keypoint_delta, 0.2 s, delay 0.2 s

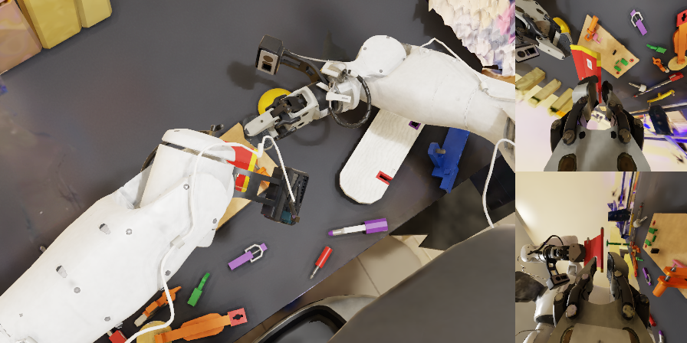R -12 835 293, -87 -11 -48, -10 99 -5, 18. L -62 763 194, 3 96 26, -27 26 -93, 6. Camera 1001, 0 96 27, 100 0 0

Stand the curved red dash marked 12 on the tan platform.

R500500500500504499501495500 L502499504502498502499502492
